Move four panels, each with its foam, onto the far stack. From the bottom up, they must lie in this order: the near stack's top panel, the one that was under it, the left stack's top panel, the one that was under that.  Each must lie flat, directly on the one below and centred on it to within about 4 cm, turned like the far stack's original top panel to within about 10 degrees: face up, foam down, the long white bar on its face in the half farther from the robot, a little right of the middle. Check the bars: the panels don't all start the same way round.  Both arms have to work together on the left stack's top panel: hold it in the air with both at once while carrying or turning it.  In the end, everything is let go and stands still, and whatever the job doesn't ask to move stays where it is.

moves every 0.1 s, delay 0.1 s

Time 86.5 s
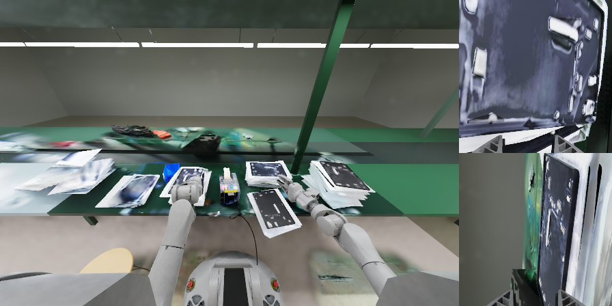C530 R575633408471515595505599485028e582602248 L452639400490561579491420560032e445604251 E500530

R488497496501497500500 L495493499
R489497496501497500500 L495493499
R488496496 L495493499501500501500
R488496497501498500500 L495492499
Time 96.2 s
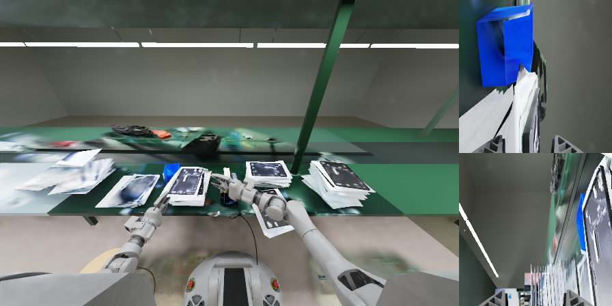C530 R476616387415501553501600500040e565602265 L411645385507505600500400505032e418595228 E500530

L501500514
L500500511
L499500508
L500500507
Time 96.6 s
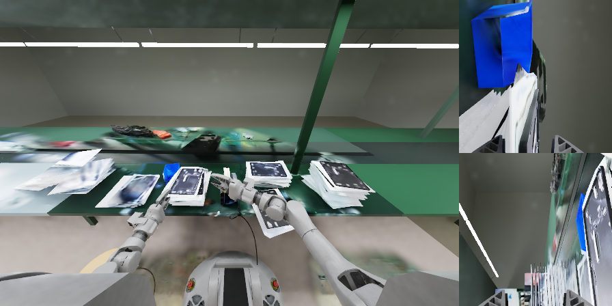C530 R476616387415501553501600500040e565602265 L412645389507505600500400505032e418596232 E500530

L500500504500500500468
L500500501500500500468
L499500500500500500487
L499500500500500500491
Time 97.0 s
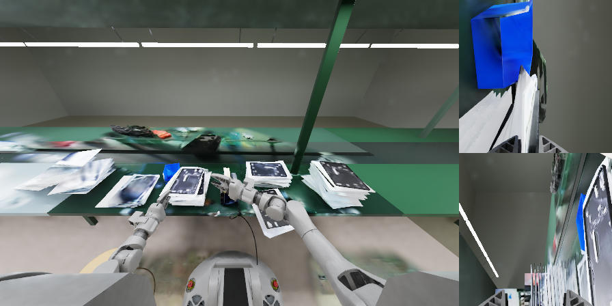C530 R476616387415501553501600499040e565602265 L412645390507505600500400505011e418596233 E500530

L500500500500500500491
L500500500500500500491
L500493500
L500487500502500500491
L499483500
L498488500
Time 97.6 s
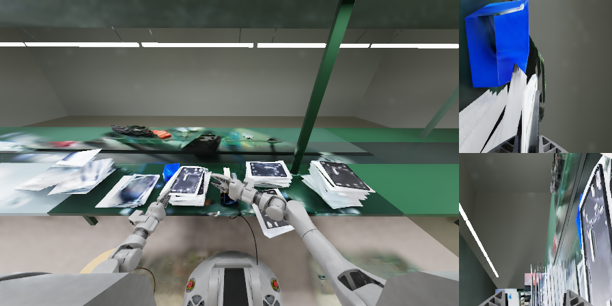C530 R476616387415501553501600499040e565602265 L412642391508504600500400504011e418596232 E500530

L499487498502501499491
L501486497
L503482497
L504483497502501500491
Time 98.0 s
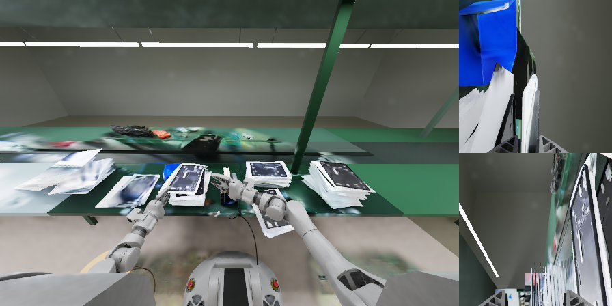C530 R476616387415501553501600499040e565602265 L413637390509503600500400503011e418595230 E500530

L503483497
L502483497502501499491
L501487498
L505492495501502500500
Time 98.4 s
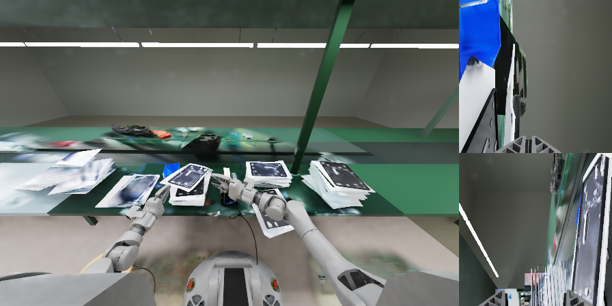C530 R476616387415501553501600499040e565602265 L414631390510500600499400500000e417595227 E500530

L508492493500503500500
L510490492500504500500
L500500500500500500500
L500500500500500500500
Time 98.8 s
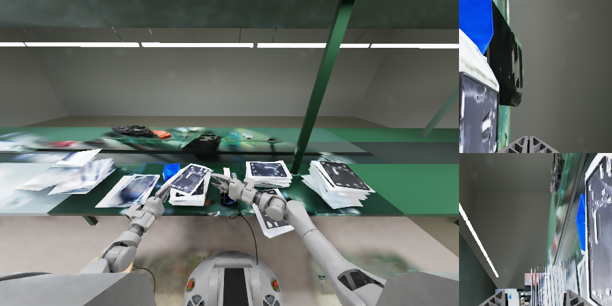C530 R476616387415501553501600499040e565602265 L416629388513500599500400500000e417594226 E500530

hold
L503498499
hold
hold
